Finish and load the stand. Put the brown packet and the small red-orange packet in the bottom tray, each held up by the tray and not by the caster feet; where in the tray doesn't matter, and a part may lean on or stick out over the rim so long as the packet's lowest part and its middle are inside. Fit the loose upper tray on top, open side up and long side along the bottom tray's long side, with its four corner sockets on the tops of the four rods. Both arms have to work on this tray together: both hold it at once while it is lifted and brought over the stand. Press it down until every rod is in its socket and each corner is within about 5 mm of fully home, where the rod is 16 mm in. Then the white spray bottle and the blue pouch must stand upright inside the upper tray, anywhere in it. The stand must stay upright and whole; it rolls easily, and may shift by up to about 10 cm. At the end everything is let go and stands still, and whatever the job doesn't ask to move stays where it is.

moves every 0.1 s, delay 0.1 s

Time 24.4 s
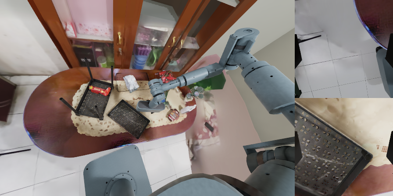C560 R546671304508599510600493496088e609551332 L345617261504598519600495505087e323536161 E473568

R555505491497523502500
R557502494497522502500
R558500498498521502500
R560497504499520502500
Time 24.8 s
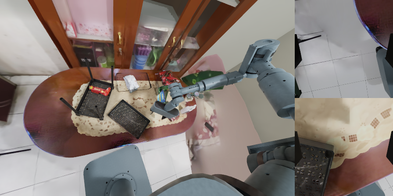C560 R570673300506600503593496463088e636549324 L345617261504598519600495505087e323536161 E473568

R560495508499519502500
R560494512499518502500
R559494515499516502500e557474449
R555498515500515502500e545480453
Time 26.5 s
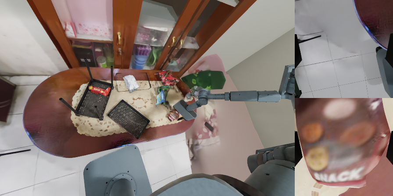C560 R615689308500600500570500428087e670543299 L345617261504598519600495505087e323536161 E473568

R500512498500499500460
R500502499500499500460
R500500500500500500460
R500500500500500500460
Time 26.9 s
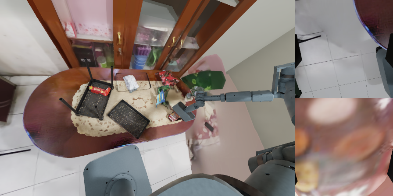C560 R615694307501600500570499429067e667545302 L345617261504598519600495505087e323536161 E473568

R500500500500500500460
R500500500500500500460
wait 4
R497489498
R494479496
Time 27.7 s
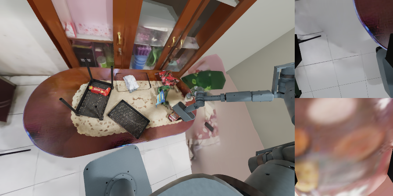C560 R615694307501600500570499429067e667545302 L345617261504598519600495505087e323536161 E473568

R480471491500499500490
R468466485500497500490
R454477481500495501490
R446489478500495501490
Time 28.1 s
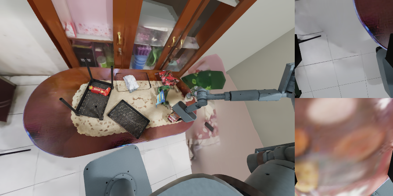C560 R608682302501600499572498430067e669542301 L345617261504598519600495505087e323536161 E473568

R441495480500494501490
R439497485500493500490
R438494494500492500490
R437491501500491501490
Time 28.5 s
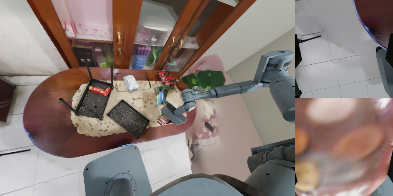C560 R580679295501600500578499437067e648550318 L345617261504598519600495505087e323536161 E473568

R439488507500492501490e443502526
R440486510500493501490e444498522
R441484515501492500490
R442483517500492500490
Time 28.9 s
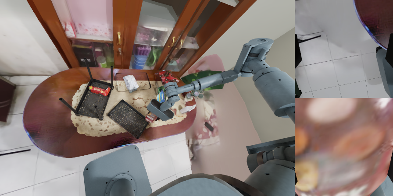C560 R558674298501600499584499446067e627552328 L345617261504598519600495505087e323536161 E473568

R442483518500493501490
R443482520500493500490
R444482520500493500490
R444482520501493501490
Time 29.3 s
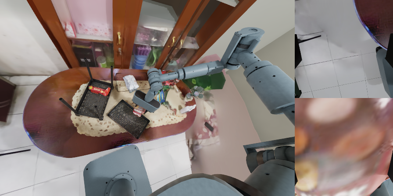C560 R530666308501600499590499457067e605550332 L345617261504598519600495505087e323536161 E473568

R444483519500493500490
R443483517500493500490
R442485515500493501490
R441486513500493501490
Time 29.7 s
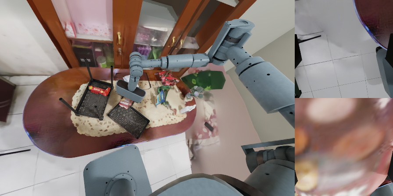C560 R509660316501600500594499466067e588550333 L345617261504598519600495505087e323536161 E473568

R440489509500493500490
R439492506500493500490
R440500495500494500490
R441507487500494500490
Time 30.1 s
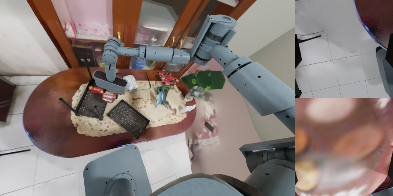C560 R480655322501600501598500478067e564552326 L345617261504598519600495505087e323536161 E473568

R448522481500494500490
R455534478500496500490
R470543482
R482548488499498500490
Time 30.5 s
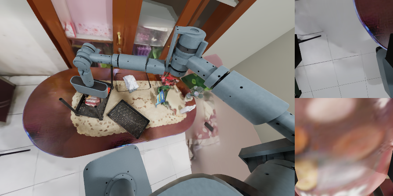C560 R460663316500600500599500484067e544559316 L345617261504598519600495505087e323536161 E473568

R492540494
R497530496
R499522497
R500518498
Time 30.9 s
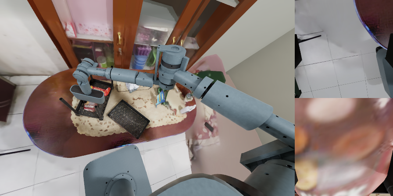C560 R455681313500600499599500486067e537571306 L345617261504598519600495505087e323536161 E473568

R500510499e501512495
R501502499e503508499
hold
hold
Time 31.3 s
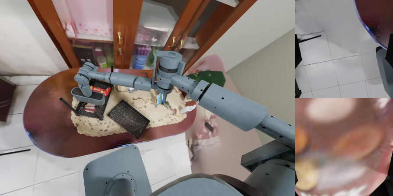C560 R456685312500600500599500487067e536575304 L345617261504598519600495505087e323536161 E473568

hold
hold
R500501500500500500519
R500500500500500500519
R500500500500500500514
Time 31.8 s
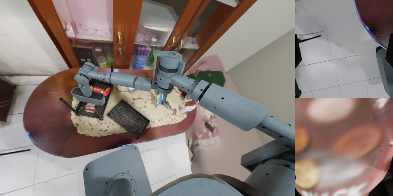C560 R456685312500600500599500487079e536574304 L345617261504598519600495505087e323536161 E473568

hold
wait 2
R499489500
R498477500
R505465503500498500500
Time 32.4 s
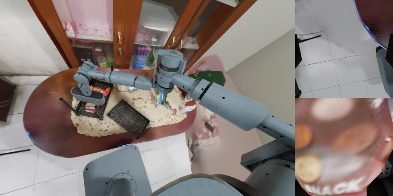C560 R456682312501600500599499487085e537573306 L345617261504598519600495505087e323536161 E473568

R511457505500496500500
R528458512499493501500
R543462515498490501500e550483538
R553473516497487500460e555488534
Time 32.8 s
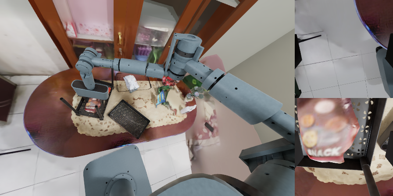C560 R461666313500600498600500493085e545564315 L345617261504598519600495505087e323536161 E473568

R556483512496485500460
R558492508495481499474
R558499503494478499495
R556506498494477498500
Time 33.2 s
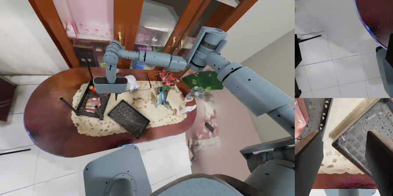C560 R487657318502600491597501524042e571560328 L345617261504598519600495505087e323536161 E473568

R554510495495476497500
R553511492495476497500
R553512491495476496500
R552514489495477496500
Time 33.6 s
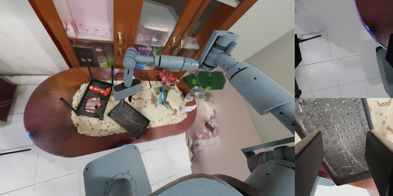C560 R511661315510598485581500559042e586560331 L345617261504598519600495505087e323536161 E473568

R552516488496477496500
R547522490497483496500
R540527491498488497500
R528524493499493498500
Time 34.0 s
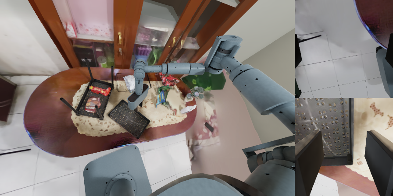C560 R532670309521597484559500580042e595561331 L345617261504598519600495505087e323536161 E473568

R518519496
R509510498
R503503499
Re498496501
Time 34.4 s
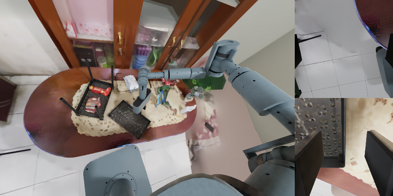C560 R539676308523596484556500583042e599564330 L345617261504598519600495505087e323536161 E473568

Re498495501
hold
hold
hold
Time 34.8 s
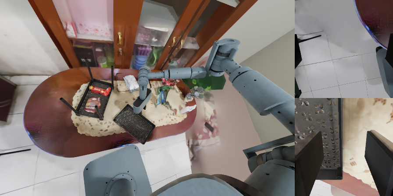C560 R539677308523596485556500583042e599563331 L345617261504598519600495505087e323536161 E473568

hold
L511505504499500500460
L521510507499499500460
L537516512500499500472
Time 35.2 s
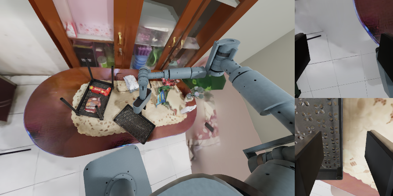C560 R539677308523596485556500583042e599563331 L347618262504598519600495506059e323536165 E473568

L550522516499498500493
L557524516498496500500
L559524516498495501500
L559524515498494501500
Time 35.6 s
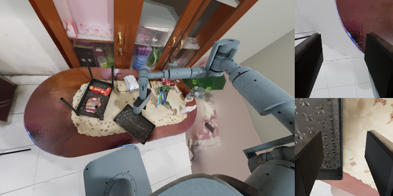C560 R543675308523596485555500583042e603561331 L370623267503598518599495513042e328532177 E473568

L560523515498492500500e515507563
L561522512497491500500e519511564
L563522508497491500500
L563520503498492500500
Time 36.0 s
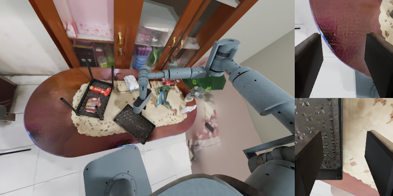C560 R539677308523596485556500583042e599563331 L395636275500599514596496528042e331536208 E473568

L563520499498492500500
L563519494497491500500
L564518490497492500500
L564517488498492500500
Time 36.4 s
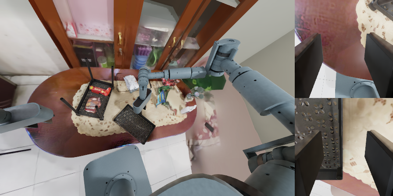C560 R539677308523596485556500583042e599563331 L422645273498599511590497543042e346541232 E473568

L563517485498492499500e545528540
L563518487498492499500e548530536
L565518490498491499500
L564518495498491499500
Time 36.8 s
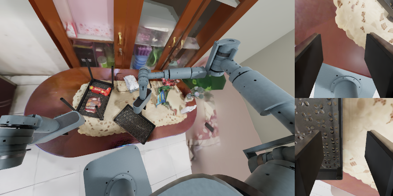C560 R539677308523596485556500583042e599563331 L448652268497600507583498556042e367551249 E473568

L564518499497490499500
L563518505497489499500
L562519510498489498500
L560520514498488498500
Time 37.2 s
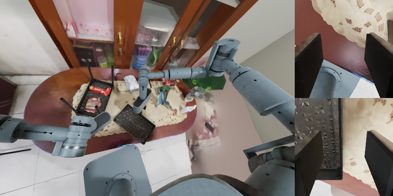C560 R539677308523596485556500583042e599563331 L472659269498600504573499568042e390559259 E473568

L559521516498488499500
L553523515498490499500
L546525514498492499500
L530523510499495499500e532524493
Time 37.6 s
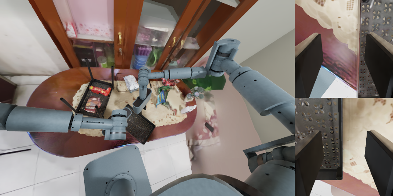C560 R539677308523596485556500583042e599563331 L497668276500600501560499580042e414567262 E473568

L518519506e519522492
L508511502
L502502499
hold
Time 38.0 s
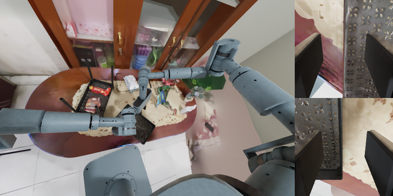C560 R539676308523596485556500583042e599563331 L506676279501600500555500583042e423575259 E473568

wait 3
R509504494 L500508501
R518508487 L500515501
R526513481 L499523500
R531518477 L499530500
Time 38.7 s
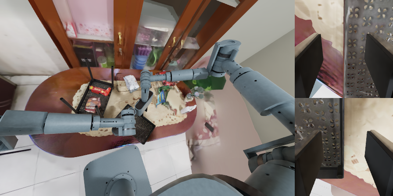C560 R544679304523596485556500583042e602564330 L506680279501600500556500583042e424577258 E473568

R526526482 L499529499e505523489
R517532489 L500524498e505523488
R510527493 L501519498
R507521495 L500515499
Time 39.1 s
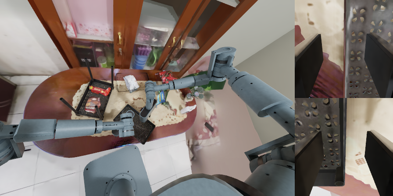C560 R552689297522596485556500583042e607569329 L506691279500600500556500583042e426585254 E473568

R504511497500500500460 L500508499500499500460
R502502498500500500460 L500502499500500500460
R500500500500500500476 L500500500500500500476
hold
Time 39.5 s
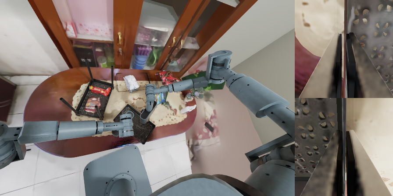C560 R554695296523596485556500583002e607572328 L506695279501600500556500583002e427587253 E473568

hold
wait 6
R499491501 L498492502
R498483502 L497483503
R494475504 L495475505500502500499
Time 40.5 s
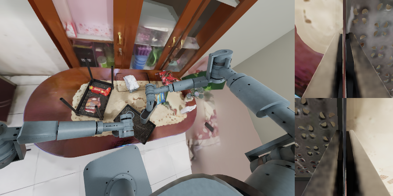C560 R555693296523596485556500583002e607571328 L506694279501600500556500583002e427587253 E473568

R493470506500502500499 L493469508
R490460508500504500499 L488460513500505500499e483485508
R486452508500506500498 L483452517500507500499e480481509
R483451509501507501499 L481451521500507500499
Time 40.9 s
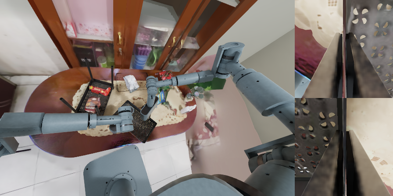C560 R551677298523596483559500581002e608562330 L502677282501600499559500581002e420579257 E473568

R483452509501508501498 L480451523501509500499
R481453508500509500498 L478453525501510500499
R479454508500510500498 L476455526500510500499
R478456507501511500498 L475456528500511500499
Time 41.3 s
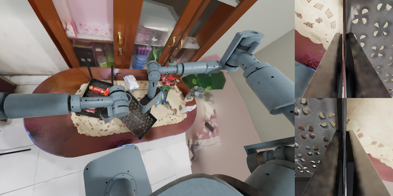C560 R544656301520596480569500573002e608552332 L493657292501600499569500573002e412568261 E473568

R477458507501512500499 L475457529501512500499
R474460506500513501498 L474459530501513500499
R473461506500514501498e489476501 L474460530500514500499
R471463505501515500498e485476501 L474462531500515500499
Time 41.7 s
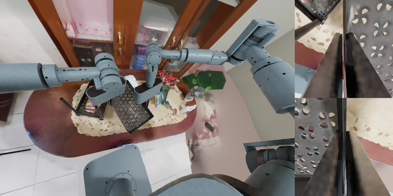C560 R533638304516596477581500558002e604544333 L482639304501600499581500558002e406557263 E473568

R470464505501515500498 L473464533501516500499
R466468504500516500499 L472467533501516500499e494473501
R463471504500516500498 L471470532500516500499e496474501
R459476503501517500498 L467475533500516500499
